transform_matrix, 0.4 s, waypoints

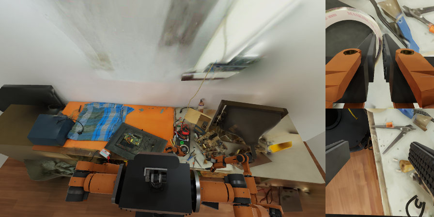R 269 -379 136, 11 45 -89, 97 -23 0, 67. L 387 -217 54, 21 -53 -82, -93 -36 0, 7. Camera -111 -28 1351, 62 4 -78, 6 -100 0
right matrix: 0.203 0.973 0.109 0.269 0.862 -0.231 0.451 -0.379 0.464 0.003 -0.886 0.136; gripper: 0.067
left matrix: 0.297 -0.932 0.208 0.387 -0.764 -0.363 -0.534 -0.217 0.573 0.000 -0.820 0.054; gripper: 0.007

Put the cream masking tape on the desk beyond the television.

right matrix: 0.204 0.972 0.115 0.269 0.865 -0.234 0.444 -0.379 0.459 0.009 -0.889 0.136; gripper: 0.068
left matrix: 0.299 -0.932 0.206 0.387 -0.765 -0.364 -0.532 -0.216 0.570 0.002 -0.821 0.067; gripper: 0.000
